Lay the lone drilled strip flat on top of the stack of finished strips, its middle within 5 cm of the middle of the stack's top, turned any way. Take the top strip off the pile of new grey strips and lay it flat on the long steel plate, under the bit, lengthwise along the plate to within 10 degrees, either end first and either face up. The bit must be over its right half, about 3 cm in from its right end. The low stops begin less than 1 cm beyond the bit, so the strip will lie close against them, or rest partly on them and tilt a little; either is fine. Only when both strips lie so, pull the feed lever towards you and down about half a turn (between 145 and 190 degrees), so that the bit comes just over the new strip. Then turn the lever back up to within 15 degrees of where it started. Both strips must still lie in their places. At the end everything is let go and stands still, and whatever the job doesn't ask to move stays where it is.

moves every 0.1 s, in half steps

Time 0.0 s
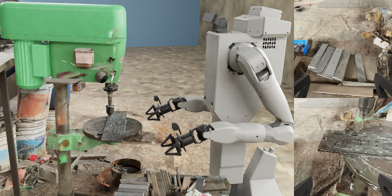C516 R497682757408536488486499599089e655671774 L518682634408537484483502599089e674671666

L489510504501500496500
L482522509502500490500
L463540516503498482493
L452548520504498478493
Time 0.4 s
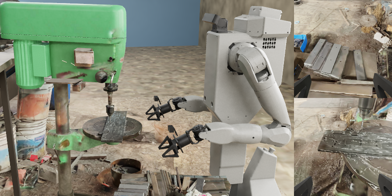C516 R497682757408536488486499599089e655671774 L514688636412545485483501599084e668673666

L437560526505498472489e414532496
L429564527503498470494e400532493
L422568530503498468490
L420568529505496468494
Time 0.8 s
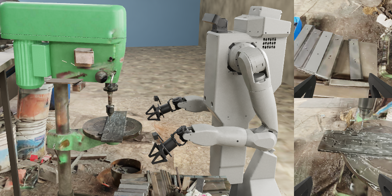C516 R497682757408536488486499599089e655671774 L501702641424563485482502598071e649679666

L422568530505496468490
L426566532505498470494e390512504
L438564520505498472494e410508396
L445564513505500472500
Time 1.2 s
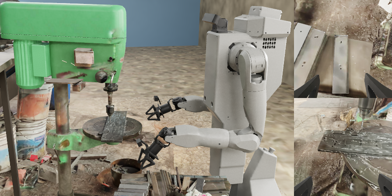C516 R497682757408536488486499599089e655671774 L487713650436576489481499598062e630681664

L460572487499500471500e418492324
L462590471498500465500e408484345
L467576466497500469500e416482383
L471554469498500477500e432484422
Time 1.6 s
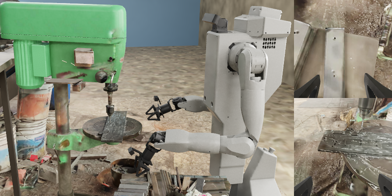C516 R497682757408536488486499599089e655671774 L482725650449586491482500598061e619680644

L483520471495500491500
L497504483
L508508501
L507506505
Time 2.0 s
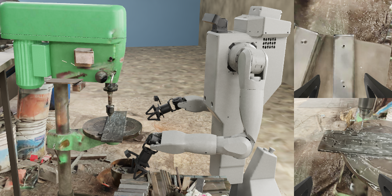C516 R497682757408536488486499599089e655671774 L480726646451586489481502598061e615679640

L508506503
L508508501
L506506501
L504502501
